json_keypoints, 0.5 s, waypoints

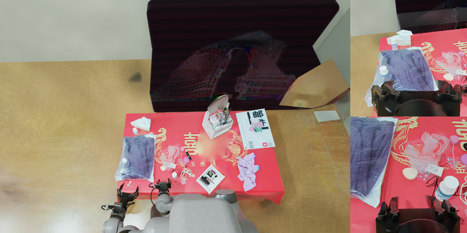R 356 125 45, 61 7 -79, 10 -100 -1, 56. L 295 321 198, 82 -12 -56, -16 -99 -2, 88. Camera 62 21 1518, 48 1 -88, -1 -100 -2
{"right": {"points": [282.4, 116.9, 139.3, 351.9, 162.6, 44.9, 359.2, 87.2, 44.2]}, "left": {"points": [196.4, 335.2, 265.4, 286.1, 267.4, 197.2, 303.6, 373.7, 199.6]}}

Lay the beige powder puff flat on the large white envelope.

{"right": {"points": [349.6, 132.3, 126.0, 421.7, 175.6, 32.3, 426.0, 99.4, 31.5]}, "left": {"points": [196.3, 335.1, 265.1, 286.1, 267.2, 197.0, 303.6, 373.6, 199.4]}}
